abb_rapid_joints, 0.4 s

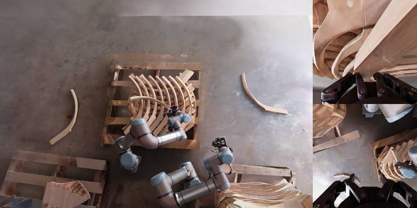R joints 44 -126 112 -94 -71 -41, 372 -372 619, 44 2 -90, 3 100 3, 87. L joints 45 -59 101 -114 -50 -116, 597 133 265, 30 62 -72, -90 43 0, 39. Camera -1 -15 2353, 28 13 -95, 35 -94 -3
T_ROB_R: MoveAbsJ [43.7,-125.6,111.6,-93.6,-70.6,-40.9], vmax, fine, tool0;
T_ROB_R: g_MoveTo 87.5;
T_ROB_L: MoveAbsJ [44.7,-59.3,101.4,-114.0,-49.8,-116.3], vmax, fine, tool0;
T_ROB_L: g_MoveTo 38.7;

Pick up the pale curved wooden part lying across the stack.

T_ROB_L: MoveAbsJ [44.6,-57.3,101.9,-116.4,-49.9,-116.2], vmax, fine, tool0;
T_ROB_L: g_MoveTo 0.0;
